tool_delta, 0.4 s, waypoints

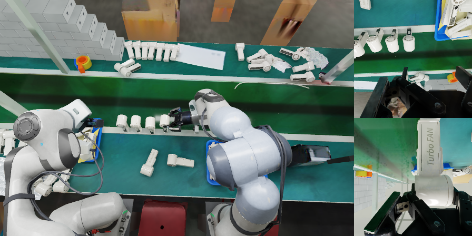R -49 964 465, -91 42 4, -4 0 -100, 58. L -351 725 346, 0 89 46, -100 -2 4, 85. Camera 1114, 2 89 45, 100 -2 0

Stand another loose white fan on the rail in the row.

R520503509500500500460 L500500500500500500499
